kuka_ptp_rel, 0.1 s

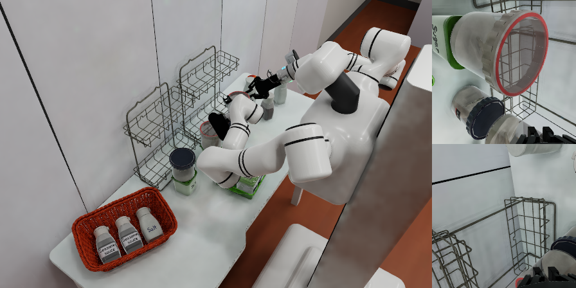R joints -7 93 -94 -116 56 52 98, 390 -225 199, 69 38 -62, -70 12 -70, 13. L joints -50 -114 131 92 -16 -56 -154, 411 -120 196, 55 -55 -63, 70 -10 70, 13. Camera -144 757 1102, 39 -56 -73, -82 -58 1

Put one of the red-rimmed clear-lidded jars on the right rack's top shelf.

R: PTP_REL {A1 1.94, A2 -3.27, A3 3.33, A4 -2.08, A5 2.78, A6 3.29, A7 3.35}
R: GRIP(13.7)
L: PTP_REL {A1 -4.23, A2 1.23, A3 -2.06, A4 1.68, A5 -2.41, A6 -4.08, A7 -2.46}
L: GRIP(14.2)
